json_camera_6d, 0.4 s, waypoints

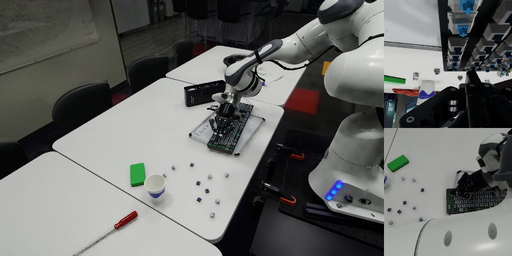R 113 50 983, -35 92 -20, 90 27 -34, 2. Camera 689, -2 -80 -60
{"arm": {"position": [0.113, 0.050, 0.983], "rotation": [0.258, 0.299, 0.919, 0.902, 0.267, -0.340], "gripper": 0.002}}

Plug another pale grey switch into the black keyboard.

{"arm": {"position": [0.117, 0.053, 0.982], "rotation": [0.242, 0.317, 0.917, 0.902, 0.275, -0.333], "gripper": 0.000}}
